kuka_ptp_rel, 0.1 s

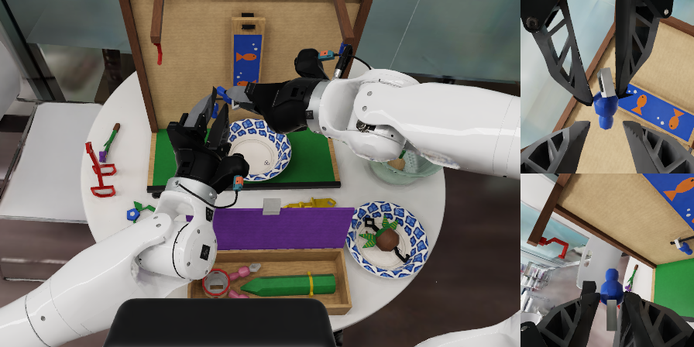R joints -141 38 132 -116 160 2 -1, 475 -21 327, 58 69 -43, 19 -63 -75, 19. L joints 70 -56 -36 -120 28 43 23, 480 4 312, 93 -31 19, 3 -47 -88, 27. Camera 3 -3 847, 53 -8 -84, -6 -100 6

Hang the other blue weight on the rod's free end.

R: GRIP(0.0)
L: PTP_REL {A1 -0.38, A2 -0.40, A3 -0.15, A4 0.49, A5 0.07, A6 -0.06, A7 -0.43}
L: GRIP(27.8)
